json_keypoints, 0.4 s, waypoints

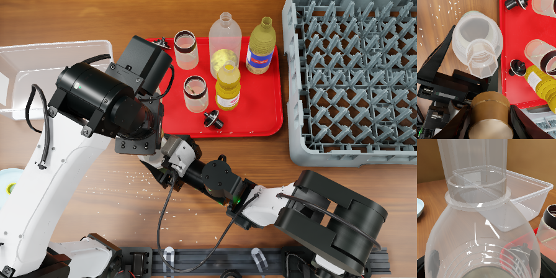R 237 135 147, 52 84 -11, 85 -53 1, 70. L 234 119 273, 16 -9 -98, 98 -7 16, 31. Camera 18 5 889, 31 1 -95, -1 -100 -2
{"right": {"points": [174.1, 33.8, 160.2, 198.7, 158.9, 146.4, 275.3, 111.3, 147.0]}, "left": {"points": [215.5, 130.1, 390.8, 259.6, 117.7, 277.0, 208.9, 121.1, 268.6]}}

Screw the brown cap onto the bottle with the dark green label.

{"right": {"points": [172.7, 31.8, 158.6, 213.8, 146.1, 142.9, 255.8, 120.5, 143.2]}, "left": {"points": [215.4, 130.0, 389.0, 242.3, 119.3, 272.2, 222.6, 120.7, 269.2]}}
